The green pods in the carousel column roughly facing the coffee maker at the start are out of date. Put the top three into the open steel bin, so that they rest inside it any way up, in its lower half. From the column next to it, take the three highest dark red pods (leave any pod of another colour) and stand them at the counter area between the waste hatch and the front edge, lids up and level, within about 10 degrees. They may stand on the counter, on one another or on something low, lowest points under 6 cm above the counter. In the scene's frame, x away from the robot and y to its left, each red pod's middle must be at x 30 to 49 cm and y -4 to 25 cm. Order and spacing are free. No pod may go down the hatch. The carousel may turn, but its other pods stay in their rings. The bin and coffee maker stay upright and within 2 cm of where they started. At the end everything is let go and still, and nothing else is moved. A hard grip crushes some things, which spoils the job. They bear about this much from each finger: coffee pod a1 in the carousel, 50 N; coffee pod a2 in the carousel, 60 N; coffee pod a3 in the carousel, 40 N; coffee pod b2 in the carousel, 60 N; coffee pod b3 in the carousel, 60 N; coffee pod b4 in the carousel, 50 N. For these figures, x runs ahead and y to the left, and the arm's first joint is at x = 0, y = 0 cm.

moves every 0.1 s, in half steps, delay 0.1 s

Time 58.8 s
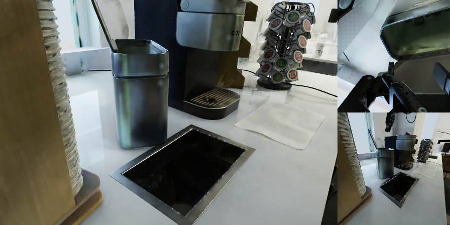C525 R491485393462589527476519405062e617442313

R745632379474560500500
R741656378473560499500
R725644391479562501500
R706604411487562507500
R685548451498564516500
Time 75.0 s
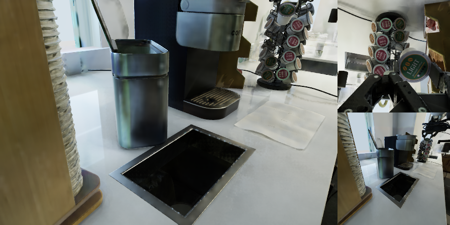C525 R585499425521571567404503527049e648434293

R442522310474434510490
R431514327475428508490
R424510342477426507490
R416506359478426505490
R410504372480426502490
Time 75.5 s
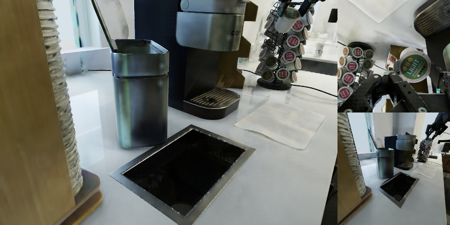C525 R570501393494582556401503485049e664438282

R404502390480426499490
R400502405481428495490
R401502429485432493490
R398498449486438492490
R396500470489444488490
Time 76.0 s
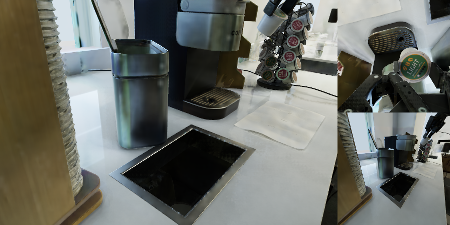C525 R552501374474588540418502443049e670438288

R392500485490446487490
R385502503493448487490
R379502514496448486490
R375502528498450486490
R372502536501450486490
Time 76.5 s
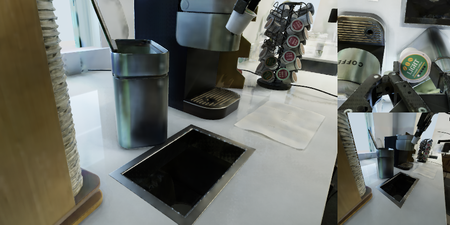C525 R532501371469591526443505418049e657435299

R367500545504450485490
R364500548504450485490
R362500551504452485490
R359500554504452485490
R365502556504458485490
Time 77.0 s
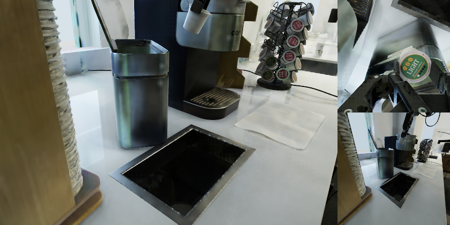C525 R509501376470594517473509404049e634436307

R370504557505462484490
R377512558504470483490
R380518560502474481490
R397542558499482482490
R413562558498486483490
